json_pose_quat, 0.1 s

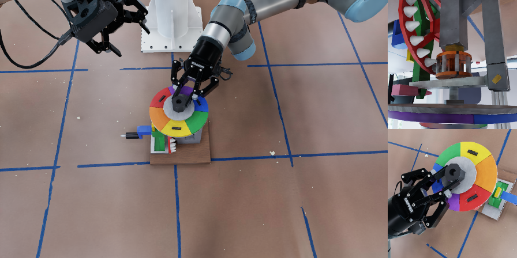R 410 -96 348, -7 46 -89, 34 -83 -45, 86. L 515 12 251, 82 -51 -25, 53 85 0, 35. Camera 863 -5 804, -43 7 -90, 7 100 4
{"right": {"position": [0.410, -0.096, 0.348], "rotation": [0.238, -0.955, -0.175, -0.010], "gripper": 0.086}, "left": {"position": [0.515, 0.012, 0.251], "rotation": [0.588, 0.216, 0.761, -0.167], "gripper": 0.035}}

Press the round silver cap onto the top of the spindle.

{"right": {"gripper": 0.087}, "left": {"position": [0.515, 0.012, 0.248], "rotation": [0.589, 0.216, 0.761, -0.168], "gripper": 0.000}}
